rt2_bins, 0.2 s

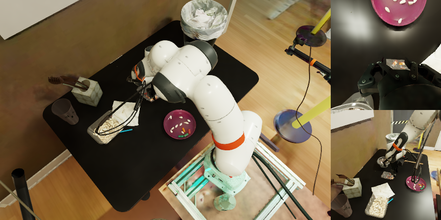R 517 -43 41, -21 6 -98, 5 100 5, 76. Camera -17 362 1152, 35 -30 -89, -64 -77 0

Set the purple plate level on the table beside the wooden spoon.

0 91 107 138 158 115 117 156
